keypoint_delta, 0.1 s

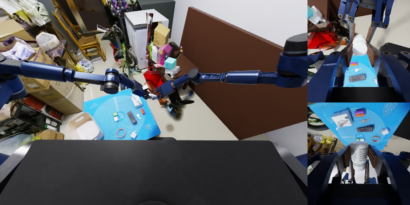R -1 620 456, -74 68 -2, 20 18 -96, 35. L -28 593 445, 52 82 23, 32 6 -94, 31. Base. Camera 947, 1 84 54, 100 -1 0

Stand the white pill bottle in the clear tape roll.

R500500500501501496500499505 L500500500491498530511502472 B500500500
